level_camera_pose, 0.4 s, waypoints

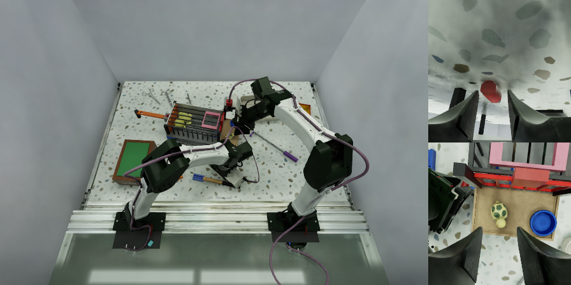R 91 694 455, -70 71 7, 10 1 99, 43. L 5 846 374, -12 96 26, -67 12 -73, 35. Camera 860, 0 87 49, 100 0 0
R523673364430571507510501599043 L501712343488596526433512427035

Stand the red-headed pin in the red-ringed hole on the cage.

R521677364429571504505500600044 L501711343488596526433512427000
